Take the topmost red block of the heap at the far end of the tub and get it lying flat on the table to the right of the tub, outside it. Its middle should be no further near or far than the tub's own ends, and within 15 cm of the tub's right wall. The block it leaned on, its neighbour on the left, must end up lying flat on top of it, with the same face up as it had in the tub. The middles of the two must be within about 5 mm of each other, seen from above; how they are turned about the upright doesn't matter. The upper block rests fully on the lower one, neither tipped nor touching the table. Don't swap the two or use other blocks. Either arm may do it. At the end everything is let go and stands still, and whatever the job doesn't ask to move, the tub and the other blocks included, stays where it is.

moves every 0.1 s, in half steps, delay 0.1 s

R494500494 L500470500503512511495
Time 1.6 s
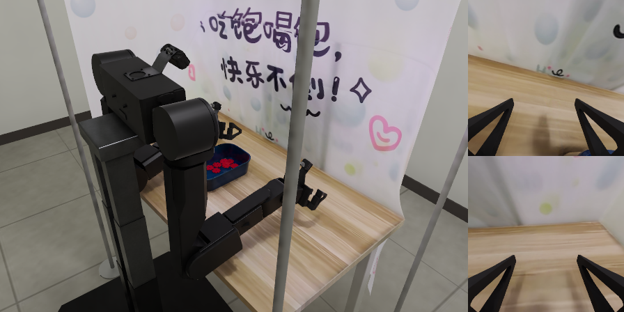C534 R567700496573537557561502421099e477697415 L499699588573537557567473431099e403698515

R488496493 L499444497505524521495
R488498493 L501430510513518509495
R473498483 L505430503514518508495
R462494474 L504456477507528520495
R444494460 L501456478511532522495
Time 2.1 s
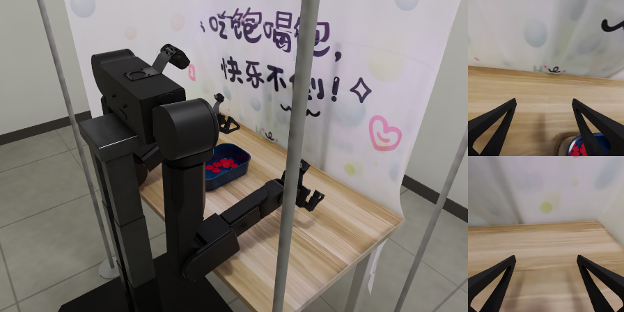C534 R562700493573537558561502421099e473696412 L498692585575550543557486419089e401697526

R437494457 L499456486515530519495
R462490470 L502474488509518512495
R466488470 L501484485508518511495
R458482464 L500490475507524517495
R460488465 L499486486508520514495
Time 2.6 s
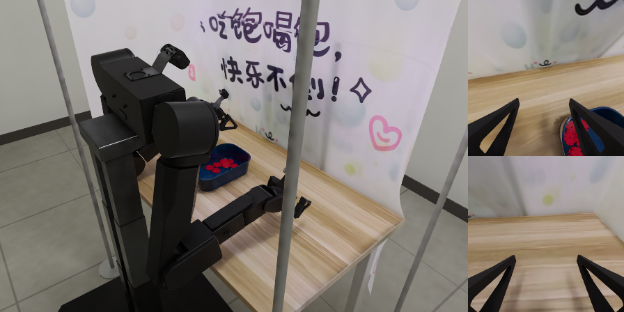C534 R550699486572537558562502421099e462693403 L497688581573560532540499409079e398694538

R455496462 L502484483508522514495
R456486460 L499492472509528521495
R468482471 L500490484508518514495
R466496470 L500490484507518513495
R467488473 L499498472507526520495e492472560
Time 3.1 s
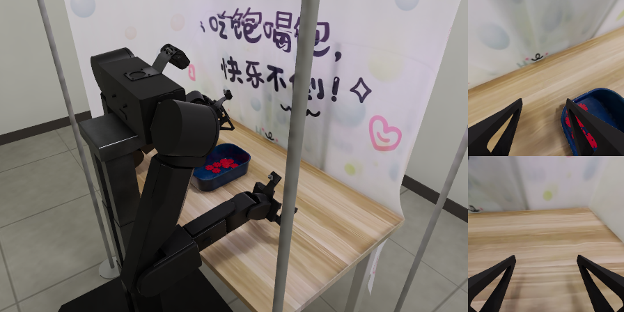C534 R540699478572539558562502421099e451688395 L497688577569569522524508403069e396689548

R470486475 L497496476512532525495e492460578
R474496477 L495496477512532525495
R494492490 L497498473510532524495
R500490496 L496502470509532525495e506454572
R502494496 L495504479511530526495e508444582
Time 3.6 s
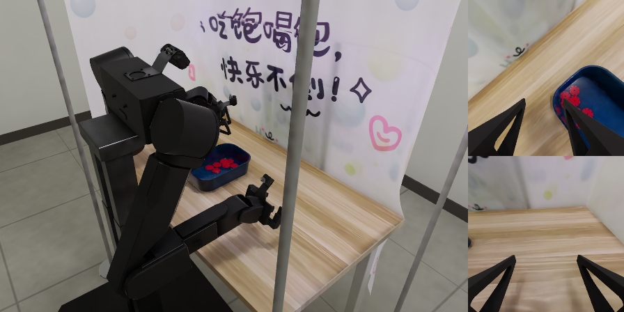C534 R535698474572538558562502421099e446684392 L496688570558581511496516401060e397683561

R502494496 L491506484512530527495
R502494496 L495508477509530525495
R502494496 L494510474508530527495e525448562
L493514483510528528495e528418586
L489514492513528530495
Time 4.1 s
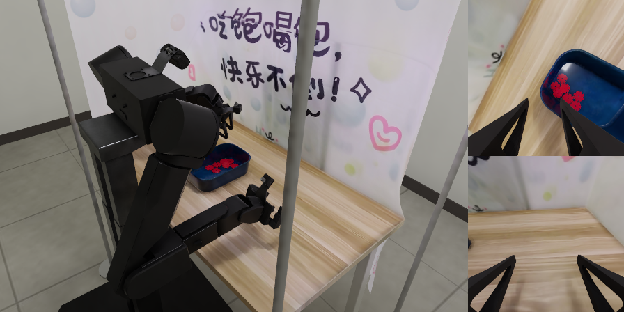C534 R536698474573538558561502421099e446684391 L495688562542591503466519408050e402671576

L487516486511530531495
L491516484510530528500e553408565
L490516490511528529500
L489518492513526530500
L491526484510526528500e568430530
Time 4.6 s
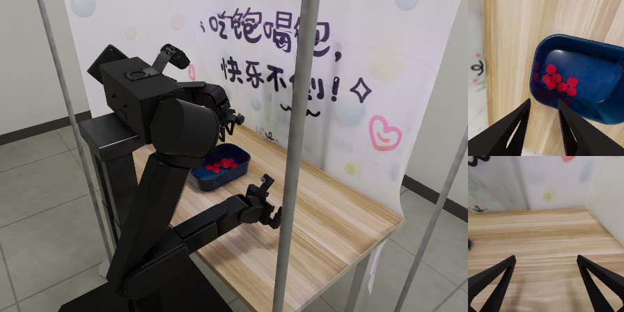C534 R536697474573537558561502421099e446684391 L493691555519598503436514425044e415649594

L492528482509524525500e570438522
L496534491507512517500
L500538491502504508500
L500538491
L494538490e521482503
